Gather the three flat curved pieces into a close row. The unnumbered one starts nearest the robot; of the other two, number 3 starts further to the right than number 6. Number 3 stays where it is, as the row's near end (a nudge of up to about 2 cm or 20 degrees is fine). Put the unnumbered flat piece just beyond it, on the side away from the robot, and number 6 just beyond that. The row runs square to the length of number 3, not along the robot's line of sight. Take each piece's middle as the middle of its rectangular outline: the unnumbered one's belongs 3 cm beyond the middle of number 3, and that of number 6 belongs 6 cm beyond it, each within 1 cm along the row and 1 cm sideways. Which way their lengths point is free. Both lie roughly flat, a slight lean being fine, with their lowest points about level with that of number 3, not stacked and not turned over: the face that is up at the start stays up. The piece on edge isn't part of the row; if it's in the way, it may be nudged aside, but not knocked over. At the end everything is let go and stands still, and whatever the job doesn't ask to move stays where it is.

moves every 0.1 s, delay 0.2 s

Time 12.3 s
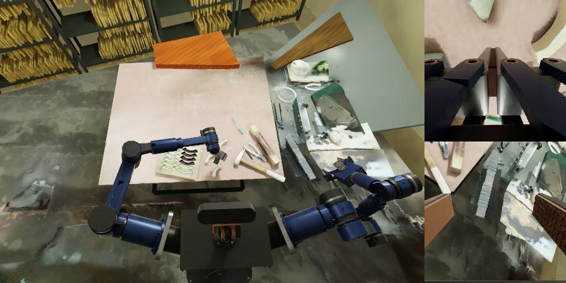C563 R632750342499581559578464552074 L514824383516595526415501552000

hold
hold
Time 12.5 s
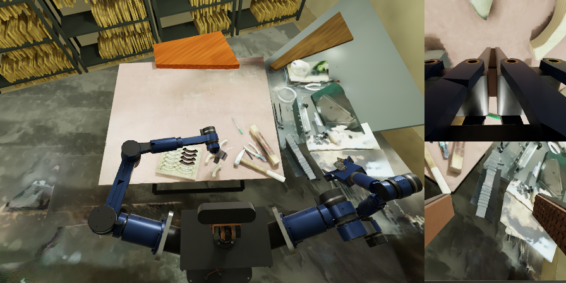C563 R632750342499581559578464552074 L514823383516595526414501552000

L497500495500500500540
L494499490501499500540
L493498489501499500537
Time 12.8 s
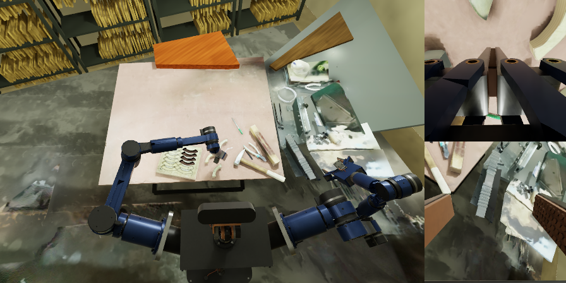C563 R632750342499581559578464552074 L513823382516595526414501552004

L493498489501499500517
L493499489501498500505
